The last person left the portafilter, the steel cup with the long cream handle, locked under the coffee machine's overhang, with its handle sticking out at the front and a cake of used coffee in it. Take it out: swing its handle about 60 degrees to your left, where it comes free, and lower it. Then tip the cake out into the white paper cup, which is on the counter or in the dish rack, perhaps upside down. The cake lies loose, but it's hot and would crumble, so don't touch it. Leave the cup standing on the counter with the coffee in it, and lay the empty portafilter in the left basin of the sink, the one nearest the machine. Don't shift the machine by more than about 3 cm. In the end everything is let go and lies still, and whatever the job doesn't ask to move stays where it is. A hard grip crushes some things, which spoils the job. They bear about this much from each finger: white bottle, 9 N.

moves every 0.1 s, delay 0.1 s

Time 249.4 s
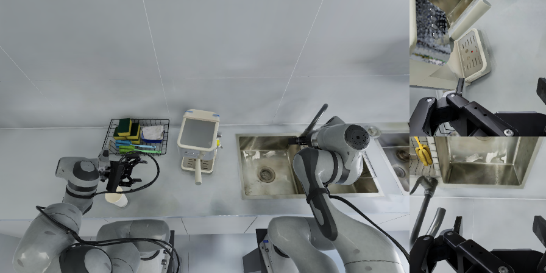C557 R604703372500586550400502496088e591662221 L434742354573565521463563432088e428645241

L531503505505513513500
L531505504505512513500
L532506503504512513500
L533506502504512513500
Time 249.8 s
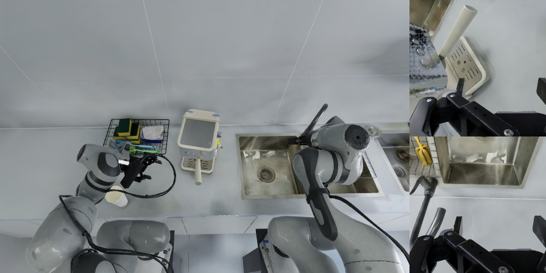C557 R604703372500586550400502496088e591662221 L448745356562577512439557445088e428645240

L533506503504513514500
L532506503505513514500
L532506503505512513500
L532506504504512513500
